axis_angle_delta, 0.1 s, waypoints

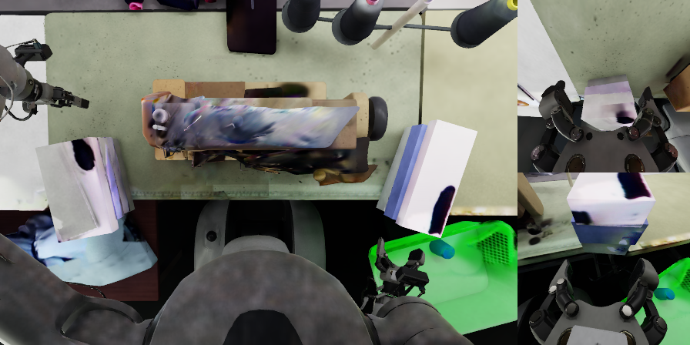R 35 -394 86, 90 -27 -33, -28 -96 -1, 106. L 421 519 131, -14 0 -99, 1 -100 0, 117. Camera 298 -2 938, -7 1 -100, -1 -100 -1

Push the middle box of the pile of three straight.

right position: -1.8 0.4 0.6; rotation: -0.23 0.69 0.69 0.9; gripper: 12.0
left position: 0.0 0.0 0.0; rotation: 0.71 0.68 -0.16 0.1; gripper: 11.8
